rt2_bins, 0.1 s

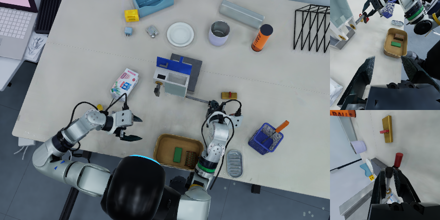R 366 -137 75, 73 18 -66, -67 1 -74, 16. L 198 85 129, 18 -80 -57, -95 -30 12, 57. Camera -1 -63 1130, 27 8 -96, 26 -96 0

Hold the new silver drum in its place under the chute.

0 128 128 128 128 128 128 224 134 144 118 138 128 125 74
